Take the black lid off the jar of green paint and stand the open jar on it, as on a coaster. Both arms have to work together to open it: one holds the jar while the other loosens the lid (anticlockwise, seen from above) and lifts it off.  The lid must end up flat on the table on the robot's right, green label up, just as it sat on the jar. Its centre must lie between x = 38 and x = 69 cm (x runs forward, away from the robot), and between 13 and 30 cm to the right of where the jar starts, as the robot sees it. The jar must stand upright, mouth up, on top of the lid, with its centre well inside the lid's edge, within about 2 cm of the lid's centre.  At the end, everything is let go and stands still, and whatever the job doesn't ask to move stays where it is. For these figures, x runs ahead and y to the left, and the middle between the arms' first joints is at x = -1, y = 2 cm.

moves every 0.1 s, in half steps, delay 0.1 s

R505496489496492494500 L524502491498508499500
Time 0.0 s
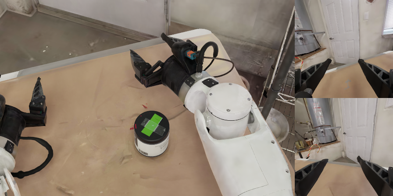C556 R498652392445517582583508555081e556636261 L434651363501515599600510498082e476632234

R509492480494484488500 L547504480496516500500
R524482472493476481500 L575510467492524498500
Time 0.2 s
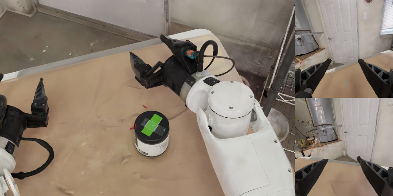C556 R498651389441521578580507559081e559637261 L438650362507516598599510492082e477633233

R531482462489470477500 L595512459490530498500
R538476463490470475500 L603514456490534498500
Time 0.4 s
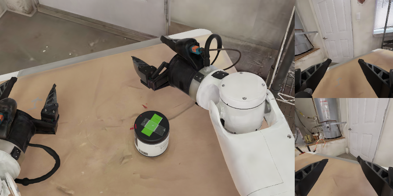C556 R500649384434529569573505568081e564637263 L448651358518520596598509480082e478636230

R537478464491470473500 L600514457490534498500
R537478464491468473500 L598514456490532498500
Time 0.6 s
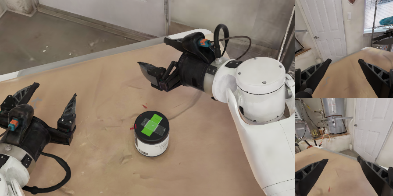C556 R502648379429539559564502577081e570637266 L459652354531523592594507467082e480637227

R540474468492468474500 L597512455492532498500
R541472471493470472500 L598512456490532498500
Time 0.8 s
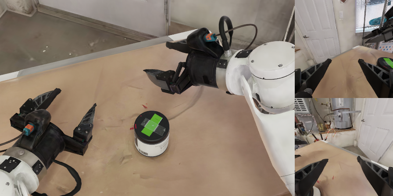C556 R505646374426547547554501584081e577635270 L470652349542525587589506456082e481639225

R541472471491470472500 L597512455489532499500
R539470474491472476500 L588510460491530500500
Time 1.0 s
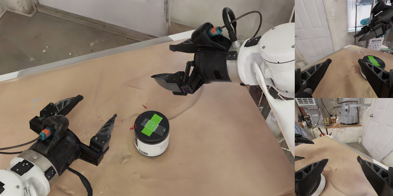C556 R507645369425556536543500590081e584631276 L481653345552528581583504445082e482639223

R538472480493474477500 L580510463492528498500
R530482488495482482500 L558508472494520499500
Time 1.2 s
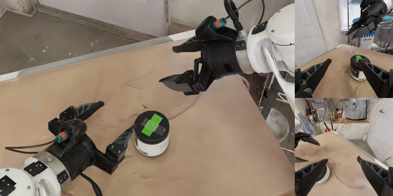C556 R510643366427563525533501594081e588627281 L489654341561530574577502436082e482640223

R523482498499490488500 L538506480496512500500
R512492499498496495500 L518504491498506499500
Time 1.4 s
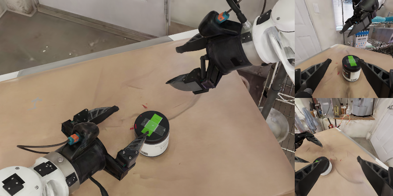C556 R512641365428566522529500596081e591624284 L494654339564531570574501432082e483640222

R505496503 L506502496
hold
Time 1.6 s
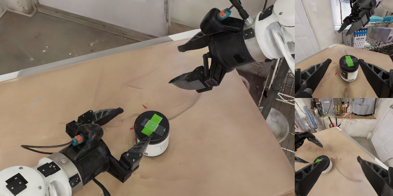C556 R513640365429567522529500596081e592623284 L494655339564531570573501432082e483640222

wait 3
R498502495501496494500 L507520499498502499500
R495504487500494487500 L512538499500504500500
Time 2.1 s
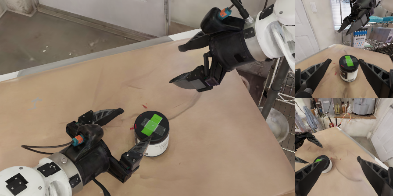C556 R512641364430568521528500596081e592623285 L494656339565531569573500432082e483640222

R492500483500490480500 L524560505500506500500
R487496481500488476500 L532574511500506500500
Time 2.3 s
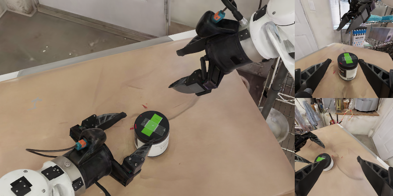C556 R511643362434573517525499597081e592621287 L496662339566531568572501430082e483640223

R489492481500488476500 L537560520498506499500
R488492483500488476500e511446538 L536540526498506499500
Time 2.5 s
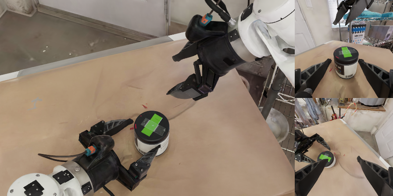C556 R510643359441579514520498598081e592617290 L500670340568531567570499429082e483639225

R490494484501488474500e508442539 L527518526
R497490492503490475500 L517508519
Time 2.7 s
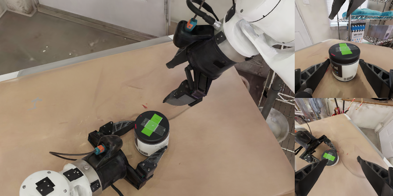C556 R508645355448585510514498599081e592612293 L503672343569531566569499428082e483638227

R490490489502488477500 L508502511502502501476
R485496484500488476500 L505500504502502501476
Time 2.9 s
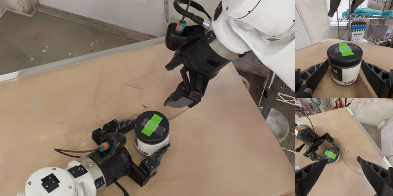C556 R508645354456590507510497599081e591608296 L504672344569531565569500428072e483637228

R484496483500488476500e482438533 L501498503502502501486
R480496482502486477500e477434534 L501498503500500500486
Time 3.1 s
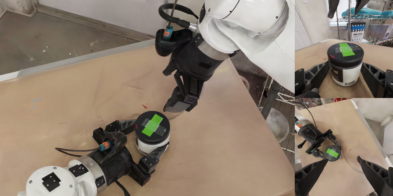C556 R506647350465594503504498600081e589603299 L504672344569531565569500427072e482637229

R488490492505488476500 L499498502500500500486
R485490490502488477500
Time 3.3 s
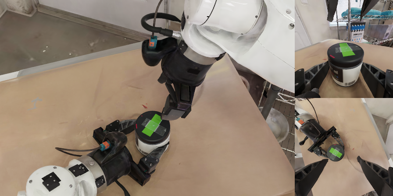C556 R506648349474597503500497600081e586597302 L504672344569531565568500427072e482637229

R479498483500486476500 L500490500
R476502480500486476500 L500480500
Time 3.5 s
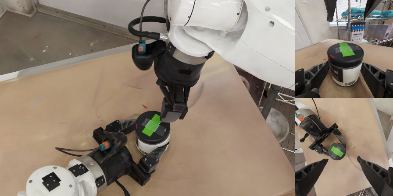C556 R506649346484599501495498600081e582592304 L504672344569531565569499427072e483637229

R476496484501488479500 L498480504502496501490
R479494488500488482500 L499484506502492501490
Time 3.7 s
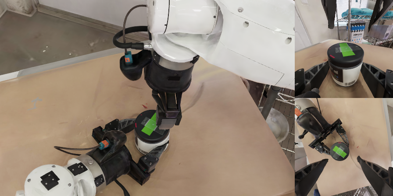C556 R504651344493600500491499600081e577587305 L503670344569531566569500428072e483637228

R482494491502490487500 L500490504500492500490
R483494494502494492500 L503490504
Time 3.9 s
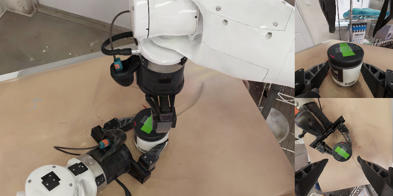C556 R503651343498600500487500599081e574584306 L503670344567532568571500430072e484638227

R489498495 L501494503
R492496498 L500494504
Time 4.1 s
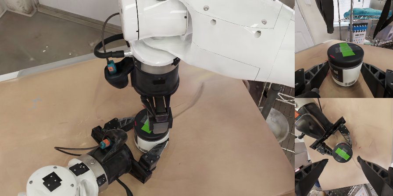C556 R502651343500600500487500599081e572582306 L503669344566532568572500430072e484638227

R496498500 L500494504
L500494504
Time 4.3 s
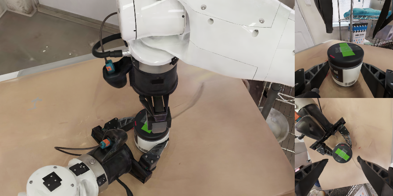C556 R502650343500600500487500599081e571582306 L503669344566532568572500430072e484638227

L500494504
R497500496 L500494504
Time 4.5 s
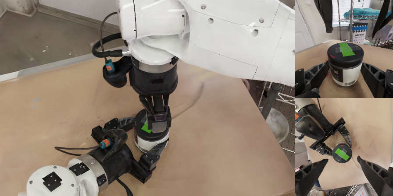C556 R502650343500600500487500599081e571582306 L503669344566532568572500430072e485638227

R497500496 L499496502
hold
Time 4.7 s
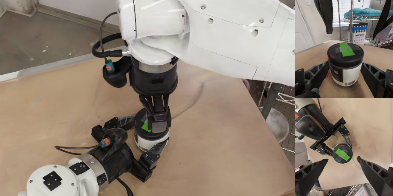C556 R502650343500600500487500599081e571582306 L503669344566531568572500430072e485638227

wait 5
R500516500
R499532502
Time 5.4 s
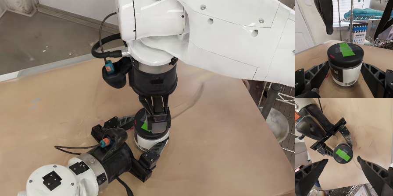C556 R502651343500600500486500599081e571583306 L503669345566531568572500430072e485638227

R501538498
R501534498e496500500
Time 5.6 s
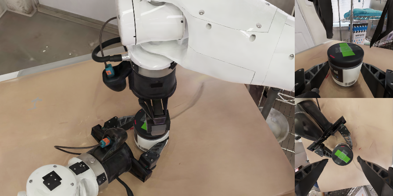C556 R502655343500600500486500599081e571584306 L503669345566531568572500430072e485638227

R501524498e497488501
R499508506
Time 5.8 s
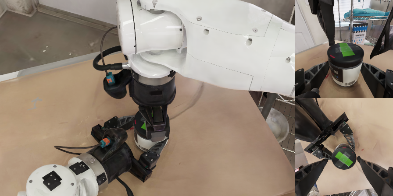C556 R502659342500600499486501599081e571584306 L503669345566531568572500430072e485638227

R498498508503500499472
R501500503501500498472
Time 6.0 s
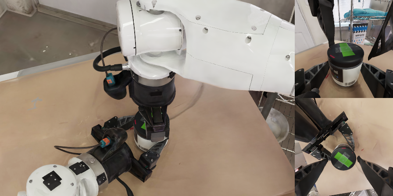C556 R502658343500600500486500599071e570584306 L503669344566531568572500430072e485638227

R500500500500500500483
R500500500500500500484
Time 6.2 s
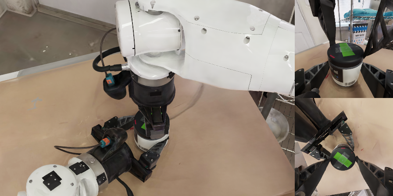C556 R502658343500600500486500599070e570583306 L503669344566531568572500430072e485638227

R500500500500500500484
R500500500500470500490
R500500500500440500490
R503498499500420500490
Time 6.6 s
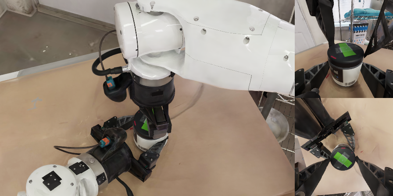C556 R501659343500600500464500593071e570583306 L503669345566531568572500431072e485638227

R502498501500408500490e498468504
R502496501500406500490e496466503
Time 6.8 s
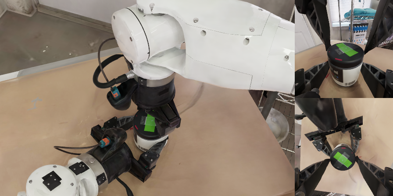C556 R502659343500600500434500575071e570581306 L503670344566532568572499430072e485638227

R500490504501406498490 L501494503
R500494504503404499490 L499496502
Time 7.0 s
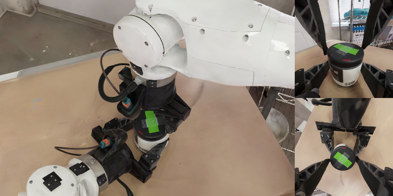C556 R502659343500600500411500546070e570578306 L503669344566531568572500430072e485638227

R501498503500404500490
R502498501500412500490
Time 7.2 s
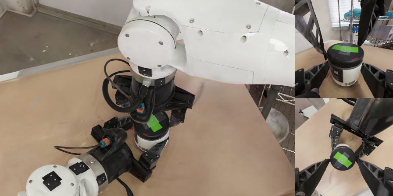C556 R502658343500600500400500503070e570577307 L503669344566531568572500430072e485638227

R502498501500422500490
R501490503500458500490e497474501
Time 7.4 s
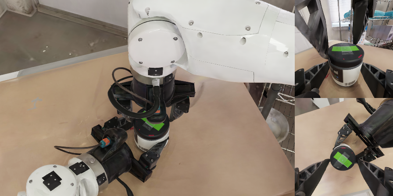C556 R502658343500600500402500481070e570576307 L503669344566531568572500430072e485638227

R501482503500492500490e497468501
R498466504
